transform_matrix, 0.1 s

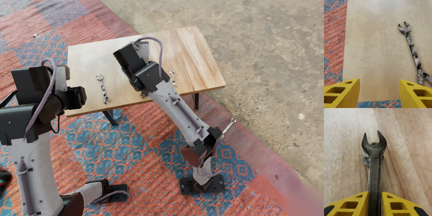R 424 -5 345, 78 -2 -62, -5 -100 -2, 12. L 299 232 384, 70 3 -71, 4 -100 -1, 40. Camera -39 -49 876, 46 -2 -89, -9 -100 -2
right matrix: 0.621 -0.049 0.783 0.424 -0.049 -0.999 -0.024 -0.005 0.783 -0.024 -0.622 0.345; gripper: 0.012
left matrix: 0.712 0.042 0.701 0.299 0.026 -0.999 0.033 0.232 0.701 -0.006 -0.713 0.384; gripper: 0.040

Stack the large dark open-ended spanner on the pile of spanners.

right matrix: 0.635 -0.029 0.772 0.421 -0.036 -0.999 -0.008 -0.002 0.772 -0.023 -0.636 0.342; gripper: 0.000
left matrix: 0.712 0.043 0.700 0.299 0.026 -0.999 0.035 0.232 0.701 -0.006 -0.713 0.384
